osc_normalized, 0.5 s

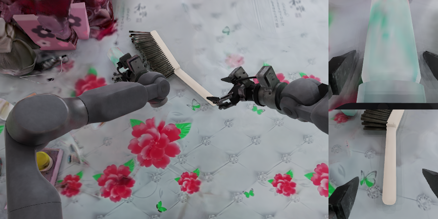R 592 -115 93, 46 61 -64, 80 -60 0, 88. L 735 228 19, 66 49 -57, 60 -80 0, 87. Camera 154 2 855, 43 6 -90, 3 -100 -6

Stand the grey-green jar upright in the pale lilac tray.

[-0.002, 0.001, -0.001, 0.001, -0.003, -0.002, -1.00, 0.000, 0.000, 0.000, 0.002, 0.000, 0.011, -0.07]
